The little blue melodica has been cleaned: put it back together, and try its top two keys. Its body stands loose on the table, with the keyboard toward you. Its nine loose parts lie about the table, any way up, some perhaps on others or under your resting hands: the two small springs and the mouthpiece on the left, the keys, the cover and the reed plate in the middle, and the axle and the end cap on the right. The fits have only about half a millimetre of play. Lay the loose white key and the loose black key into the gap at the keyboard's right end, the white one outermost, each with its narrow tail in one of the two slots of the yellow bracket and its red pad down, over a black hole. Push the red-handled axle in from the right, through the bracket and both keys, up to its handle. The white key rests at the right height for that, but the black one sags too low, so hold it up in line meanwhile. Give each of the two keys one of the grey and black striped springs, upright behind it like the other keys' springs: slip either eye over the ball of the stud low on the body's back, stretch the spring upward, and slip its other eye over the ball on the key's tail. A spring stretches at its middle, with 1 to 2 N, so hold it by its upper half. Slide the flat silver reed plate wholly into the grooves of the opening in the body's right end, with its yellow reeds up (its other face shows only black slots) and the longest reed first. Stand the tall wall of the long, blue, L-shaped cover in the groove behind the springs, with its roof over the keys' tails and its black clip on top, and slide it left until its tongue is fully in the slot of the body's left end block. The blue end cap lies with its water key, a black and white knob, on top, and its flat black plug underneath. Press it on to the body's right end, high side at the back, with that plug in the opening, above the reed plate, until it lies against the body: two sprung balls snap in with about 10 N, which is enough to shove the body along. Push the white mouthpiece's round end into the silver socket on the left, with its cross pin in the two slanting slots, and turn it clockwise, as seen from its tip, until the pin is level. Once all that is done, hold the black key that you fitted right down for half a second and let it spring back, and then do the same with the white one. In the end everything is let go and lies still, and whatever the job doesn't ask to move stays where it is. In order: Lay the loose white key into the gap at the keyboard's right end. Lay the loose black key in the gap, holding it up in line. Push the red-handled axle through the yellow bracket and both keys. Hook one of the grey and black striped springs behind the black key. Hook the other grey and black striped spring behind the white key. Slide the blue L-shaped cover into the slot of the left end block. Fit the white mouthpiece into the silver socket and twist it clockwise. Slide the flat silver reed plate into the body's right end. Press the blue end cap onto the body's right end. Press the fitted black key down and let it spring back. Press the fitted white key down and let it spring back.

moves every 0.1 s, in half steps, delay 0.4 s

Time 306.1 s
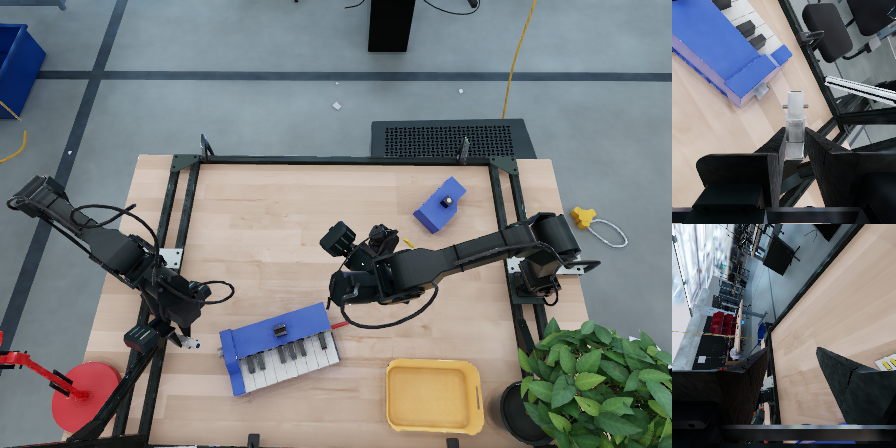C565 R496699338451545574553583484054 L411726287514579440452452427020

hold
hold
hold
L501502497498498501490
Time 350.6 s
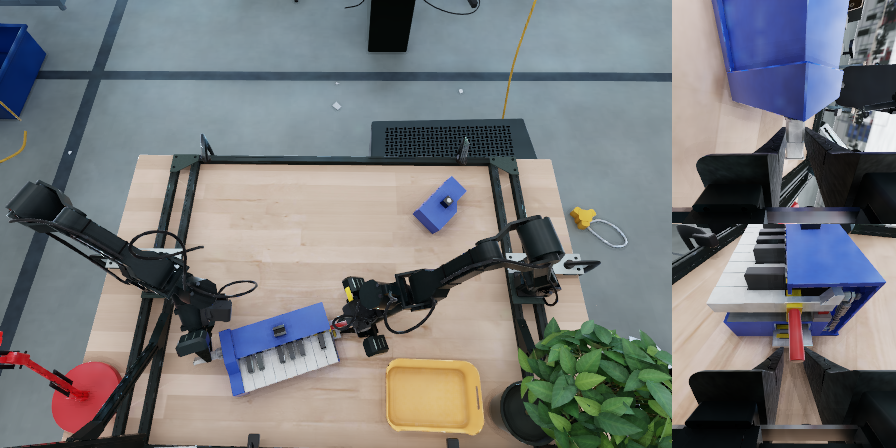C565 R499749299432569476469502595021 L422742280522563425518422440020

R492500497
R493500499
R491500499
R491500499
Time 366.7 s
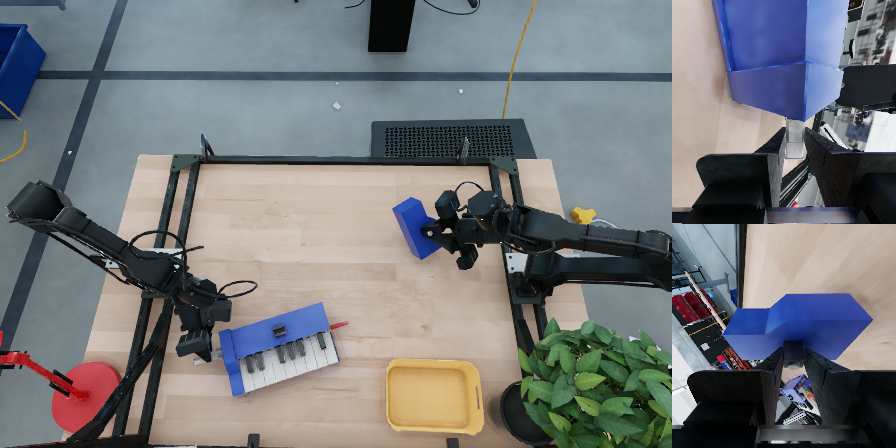C565 R548720350425561526542573446022 L422742280522563425518422440020

R484498478519476498490
R487500484514482498490
R489500485516482497490
R485500480521476498490
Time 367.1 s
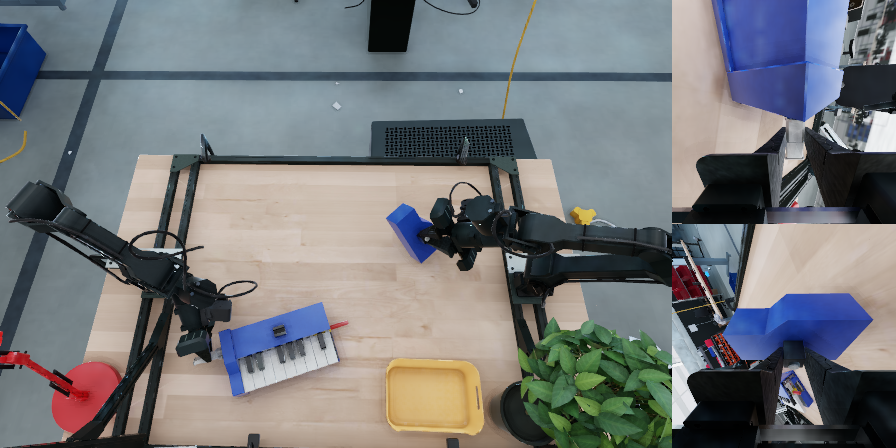C565 R547721346424561522550576458022 L422742280522563425518422440020

R488500483516480497490
R488502483517480499490
R485500480519478498490
R488500483515482500490
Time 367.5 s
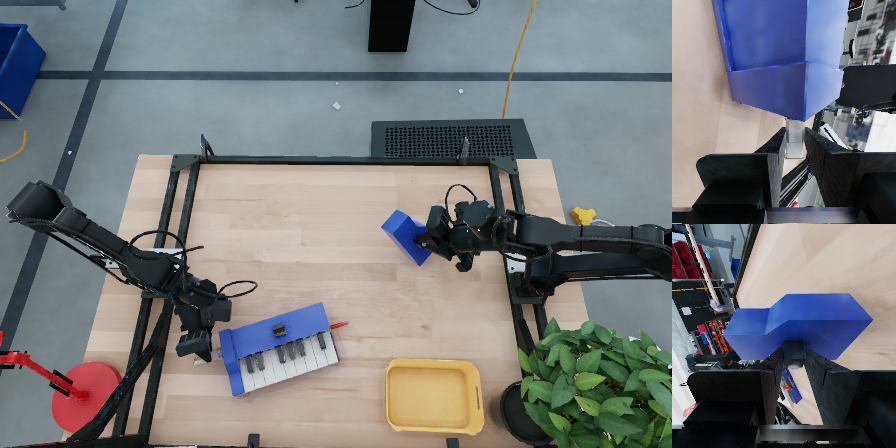C565 R544721342422560517557579478022 L422742280522563425518422440020

R487498484517480499490
R485502480522476499490
R488500483515482500490
R489500485515482500490
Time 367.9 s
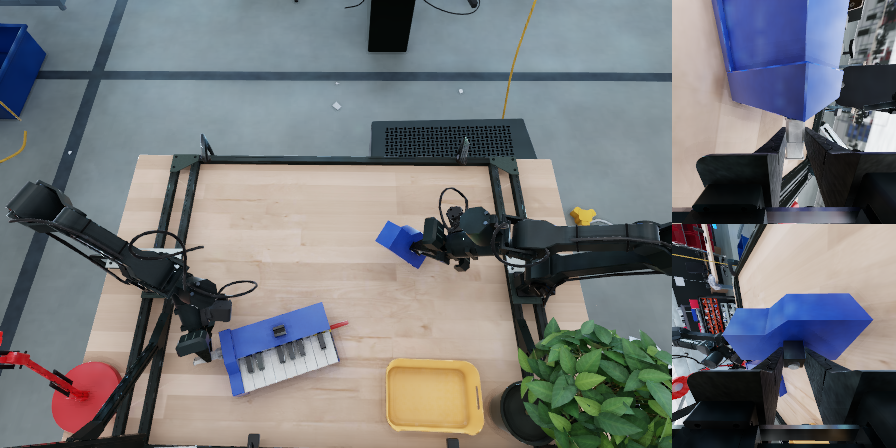C565 R542722339421560513560580496022 L422742280522563425518422440020

R485502480519476498490
R488500481516480502490
R488500481516482502490
R485502480520478502490
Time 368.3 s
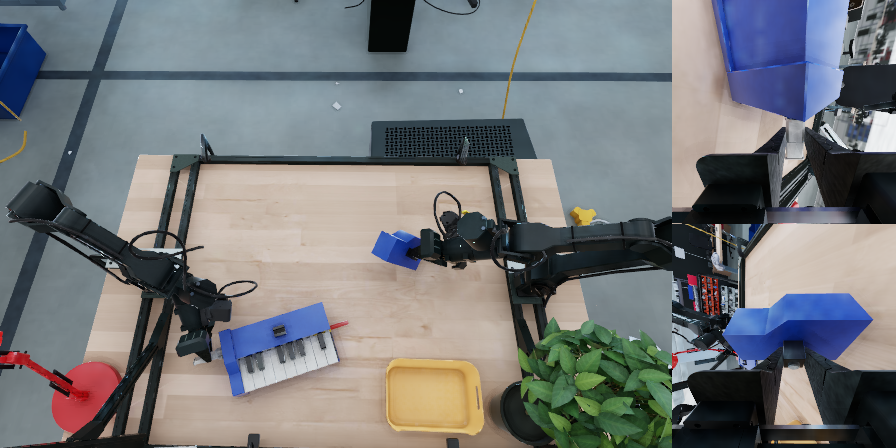C565 R540723336420559510560579510022 L422742280522563425518422440020

R487500484518482501490
R487500484518482501490
R486504478520478500490
R488502483516482502490
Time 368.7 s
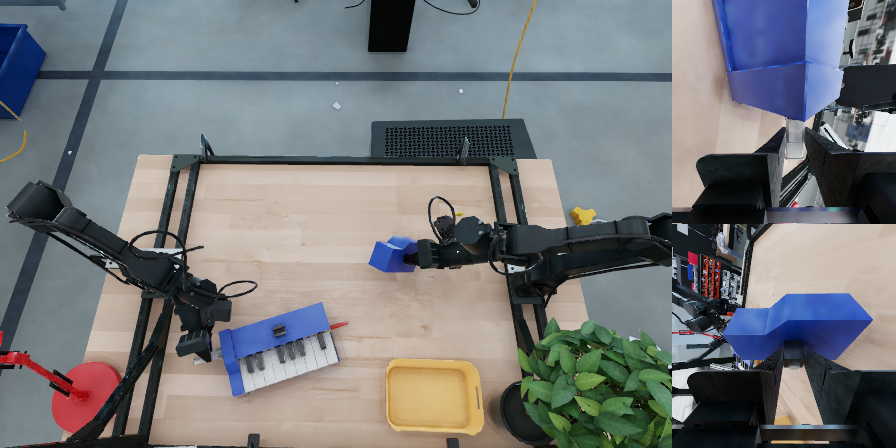C565 R537724331419558505557576531022 L422742280522563425518422440020

R487500484517480504490
R485502480520478502490
R488500481516482502490
R488502483517482504490
